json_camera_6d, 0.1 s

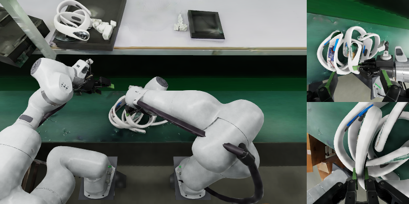R -145 70 1020, -55 47 69, 79 1 61, 16. L -244 -65 893, 52 18 84, 84 -29 -46, 88. Camera 1116, 0 -46 -89
{"right": {"position": [-0.145, 0.070, 1.020], "rotation": [-0.283, -0.880, 0.381, 0.789, 0.012, 0.614], "gripper": 0.016}, "left": {"position": [-0.244, -0.065, 0.893], "rotation": [-0.161, -0.939, 0.303, 0.840, -0.292, -0.457], "gripper": 0.088}}

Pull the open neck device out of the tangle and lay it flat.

{"right": {"position": [-0.146, 0.067, 1.024], "rotation": [-0.286, -0.879, 0.382, 0.790, 0.009, 0.613], "gripper": 0.000}, "left": {"position": [-0.244, -0.065, 0.893], "rotation": [-0.160, -0.939, 0.303, 0.841, -0.291, -0.457], "gripper": 0.088}}
